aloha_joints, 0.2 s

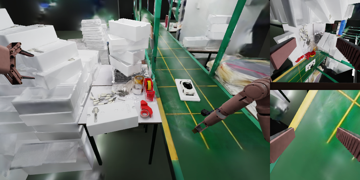R joints -70 65 103 -119 44 120 -7, 469 -336 184, 27 15 -95, 55 -83 2, 81. L joints -85 18 53 -125 97 -69 22, 521 406 513, 79 -3 -62, 62 3 79, 81. Torso joints 162. Base. Camera 58 -2 752, 79 0 -61, 0 -100 0
[-1.479, 0.312, 0.917, -2.185, 1.696, -1.212, 0.389, 1.00, -1.217, 1.129, 1.799, -2.070, 0.776, 2.093, -0.118, 1.00, 0.162, 0.000, 0.000, 0.000]

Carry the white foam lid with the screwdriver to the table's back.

[-1.479, 0.312, 0.917, -2.185, 1.696, -1.212, 0.389, 1.00, -1.190, 1.228, 1.631, -1.967, 0.680, 1.941, -0.028, 1.00, 0.162, 0.000, 0.000, 0.000]
